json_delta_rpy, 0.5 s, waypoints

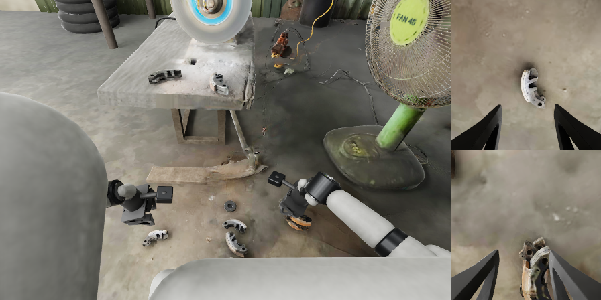R 449 -151 96, 17 22 -96, 80 -60 1, 47. L 390 280 154, 6 -26 -96, -99 -10 -4, 49. Base. Camera 64 61 775, 69 -1 -72, -1 -100 0

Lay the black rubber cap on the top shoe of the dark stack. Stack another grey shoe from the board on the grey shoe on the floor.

{"right": {"position": {"x": 40.9, "y": 132.8, "z": 0.6}, "rotation": {"roll": 6.5, "pitch": -5.3, "yaw": -11.9}, "grip": 0.74}, "left": {"position": {"x": 0.1, "y": -9.3, "z": 199.5}, "rotation": {"roll": 2.3, "pitch": -9.6, "yaw": 3.5}, "grip": 0.55}}
